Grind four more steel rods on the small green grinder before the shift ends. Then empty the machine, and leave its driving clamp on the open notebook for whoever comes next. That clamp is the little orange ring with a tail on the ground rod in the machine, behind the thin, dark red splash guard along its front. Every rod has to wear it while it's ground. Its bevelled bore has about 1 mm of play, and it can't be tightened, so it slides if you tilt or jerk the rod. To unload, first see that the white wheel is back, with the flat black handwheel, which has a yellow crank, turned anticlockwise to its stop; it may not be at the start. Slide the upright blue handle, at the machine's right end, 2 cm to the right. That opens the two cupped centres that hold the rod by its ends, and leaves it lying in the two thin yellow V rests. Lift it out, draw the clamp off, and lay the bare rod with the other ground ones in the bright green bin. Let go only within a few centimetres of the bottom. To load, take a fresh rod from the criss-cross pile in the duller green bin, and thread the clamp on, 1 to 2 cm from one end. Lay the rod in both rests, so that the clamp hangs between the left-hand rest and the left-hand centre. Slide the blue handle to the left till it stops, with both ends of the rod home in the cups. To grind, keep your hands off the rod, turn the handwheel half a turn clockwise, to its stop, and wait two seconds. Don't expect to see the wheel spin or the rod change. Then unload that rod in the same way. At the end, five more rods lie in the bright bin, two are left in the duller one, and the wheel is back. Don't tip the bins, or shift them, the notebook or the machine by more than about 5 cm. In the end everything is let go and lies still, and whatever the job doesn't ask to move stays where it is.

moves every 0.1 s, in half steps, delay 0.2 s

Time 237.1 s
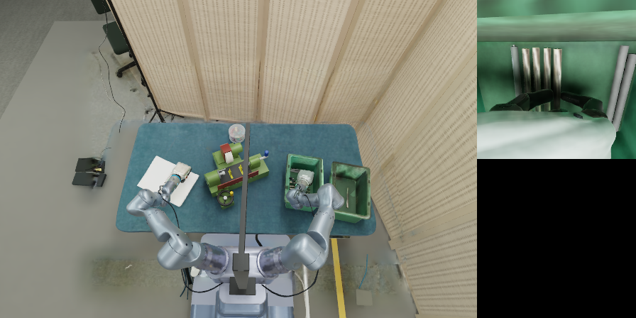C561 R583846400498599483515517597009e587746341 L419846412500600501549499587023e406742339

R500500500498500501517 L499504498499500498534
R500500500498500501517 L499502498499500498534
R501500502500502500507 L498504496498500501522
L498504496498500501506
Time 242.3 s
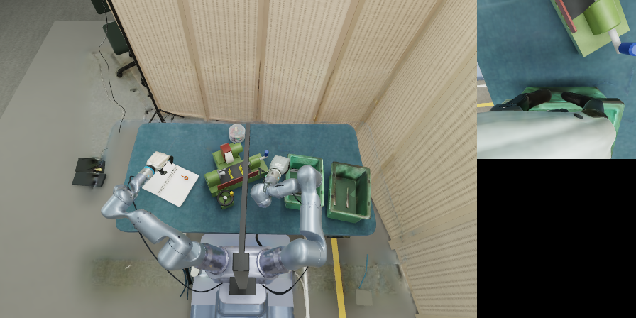C561 R543798398500600499516501599014e563720351 L404808409523597507547483586044e395717330

hold
hold
hold
hold
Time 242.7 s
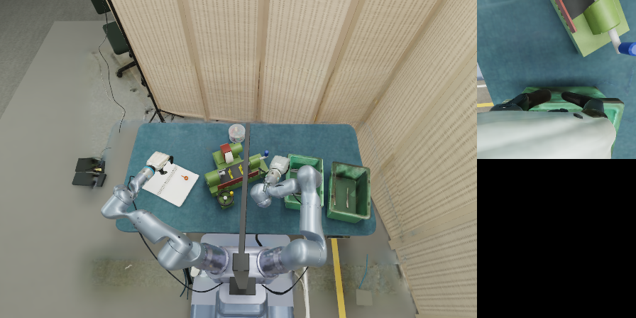C561 R543798398500600499516501599014e563720351 L404808409523597507547483586044e395717330

done
